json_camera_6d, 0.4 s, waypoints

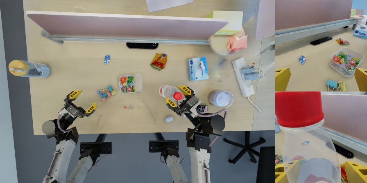R 160 5 511, -65 -76 7, 76 -65 2, 61. L -256 33 584, 66 -75 6, 75 66 6, 86. Camera 762, 6 10 -99
{"right": {"position": [0.160, 0.005, 0.511], "rotation": [-0.026, -0.064, -0.998, 0.760, -0.649, 0.022], "gripper": 0.061}, "left": {"position": [-0.256, 0.033, 0.584], "rotation": [0.083, -0.007, -0.997, 0.747, 0.663, 0.057], "gripper": 0.086}}

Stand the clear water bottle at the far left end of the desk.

{"right": {"position": [0.096, 0.028, 0.511], "rotation": [-0.066, -0.023, -0.998, 0.609, -0.793, -0.022], "gripper": 0.054}, "left": {"position": [-0.208, 0.049, 0.568], "rotation": [0.110, 0.047, -0.993, 0.574, 0.812, 0.102], "gripper": 0.085}}
